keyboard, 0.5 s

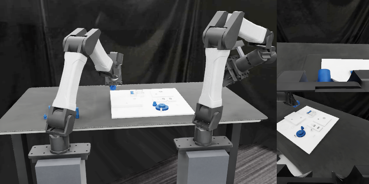R 387 339 1127, -53 58 62, 76 -1 65, 48. L -136 417 1366, -16 35 92, 99 2 16, 30. Camera 496, 0 32 95, 100 0 0

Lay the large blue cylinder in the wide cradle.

L> d108 f4 w34 k1 e4 x11
